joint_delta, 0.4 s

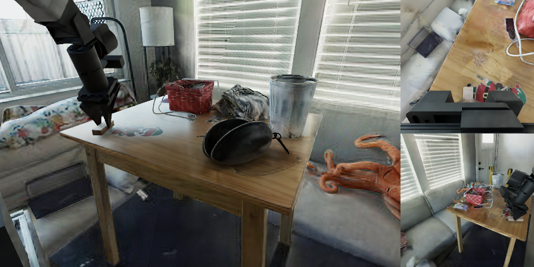R joints 27 100 60 -27 -6 -15, 307 163 23, 29 27 -92, 68 -74 -1, 21. Camera 105 -440 244, 62 67 -40, 73 -68 -1

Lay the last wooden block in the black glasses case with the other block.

R427446611333504512479
